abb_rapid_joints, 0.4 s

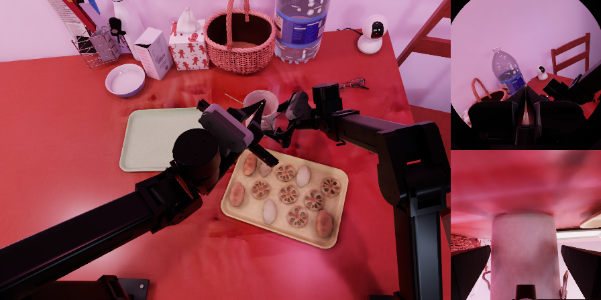R joints 14 136 90 3 -46 -32, 505 -38 47, 29 83 -47, -94 35 4, 87. L joints -49 81 57 22 -16 20, 342 -7 334, 84 -54 -3, -51 -78 -35, 1. Camera 2 -4 778, 48 11 -87, 7 -99 -9
T_ROB_R: MoveAbsJ [14.1,136.0,89.8,2.9,-46.2,-32.5], vmax, fine, tool0;
T_ROB_R: g_MoveTo 86.6;
T_ROB_L: MoveAbsJ [-49.0,80.9,57.2,22.5,-15.7,20.3], vmax, fine, tool0;
T_ROB_L: g_MoveTo 1.4;

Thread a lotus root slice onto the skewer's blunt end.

T_ROB_R: MoveAbsJ [13.1,134.7,87.9,4.2,-47.0,-33.7], vmax, fine, tool0;
T_ROB_R: g_MoveTo 87.8;
T_ROB_L: g_MoveTo 0.0;
